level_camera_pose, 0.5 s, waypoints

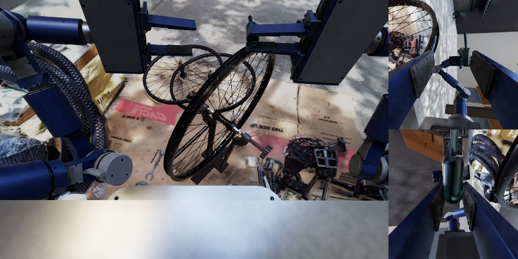R 109 192 315, -98 8 17, 7 100 -3, 22. L -13 214 352, 99 12 10, 12 -99 -3, 47. Base. Camera 918, 0 84 54, 100 0 0
R527548329402508517507600497022 L497554338599512510512401497047 B500500500

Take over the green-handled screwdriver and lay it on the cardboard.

R518546331401500514500600500000 L513547338599500512501400500048
